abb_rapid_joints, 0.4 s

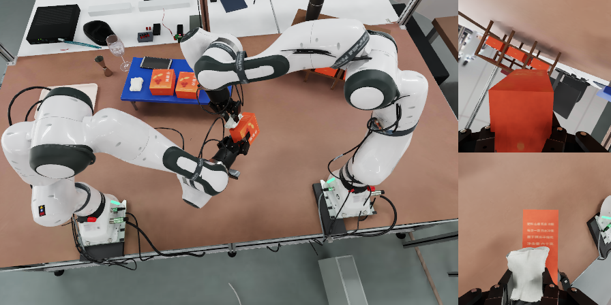R joints 43 17 21 -96 1 88 97, 227 -59 286, -29 -32 -90, -47 -77 43, 37. L joints -82 20 -8 -133 124 111 -3, 198 -98 216, 79 -61 -12, 50 74 -44, 50. Camera -320 -10 1136, 43 -3 -90, -10 -99 -2
T_ROB_R: MoveAbsJ [42.6,17.0,20.8,-95.8,0.7,87.6,96.7], vmax, fine, tool0;
T_ROB_R: g_MoveTo 37.0;
T_ROB_L: MoveAbsJ [-82.1,20.2,-7.7,-132.7,124.1,111.0,-2.5], vmax, fine, tool0;
T_ROB_L: g_MoveTo 50.0;

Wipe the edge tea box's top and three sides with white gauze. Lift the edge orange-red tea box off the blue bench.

T_ROB_R: MoveAbsJ [43.1,14.8,21.7,-101.3,1.5,91.1,97.0], vmax, fine, tool0;
T_ROB_R: g_MoveTo 0.0;
T_ROB_L: MoveAbsJ [-81.8,20.7,-7.6,-132.2,121.7,112.7,-1.9], vmax, fine, tool0;
T_ROB_L: g_MoveTo 10.5;
